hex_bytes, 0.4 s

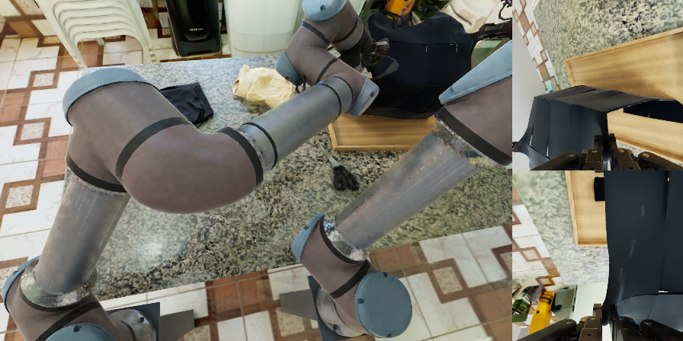R 713 464 719, -5 73 68, -100 -2 -5, 10. L 360 493 597, 69 67 25, -72 67 20, 9. Camera 777, 6 89 45, 100 -7 0

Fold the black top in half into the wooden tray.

8667F57DA7FE830802FFF86D7EC7EC80D81D7D8FFF
